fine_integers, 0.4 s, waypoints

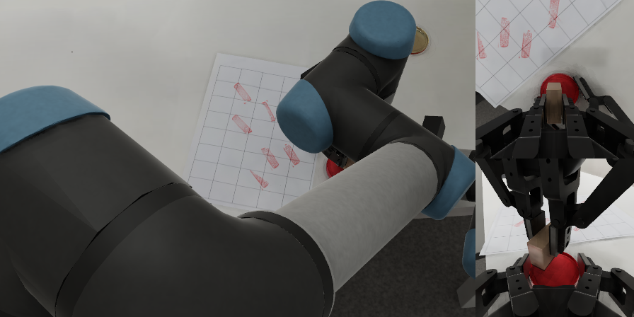R 552 -129 18, 38 82 -43, 91 -43 0, 58. L 549 -121 61, -1 0 -100, 57 -82 -1, 17. Camera 67 77 919, 49 -3 -87, -6 -100 0
55206,-12883,1806,-19113,-12109,-11987,5841,54903,-12084,6137,-29916,-9417,69,1705

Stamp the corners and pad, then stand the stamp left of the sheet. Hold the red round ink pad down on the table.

55220,-12894,1810,-19119,-12110,-11989,5041,55145,-12614,3810,-29975,-9408,44,520
